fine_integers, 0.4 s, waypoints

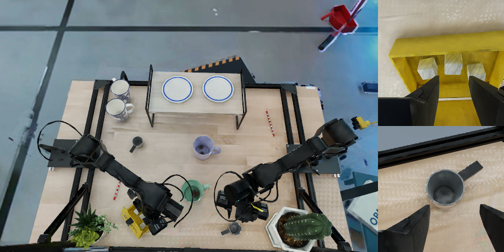R -240 -163 66, -59 17 -79, 26 97 2, 48. L -238 194 49, -27 34 -90, -79 -61 0, 28. Camera -289 16 1026, 40 1 -92, 2 -100 0
-24039,-16276,6601,-3124,-24593,-1356,4765,-23799,19377,4936,-25874,12787,5961,2769

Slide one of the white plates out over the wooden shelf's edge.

-13452,-12521,10442,-7408,-23425,-3235,0,-24149,19575,2364,-25831,13020,5876,2720
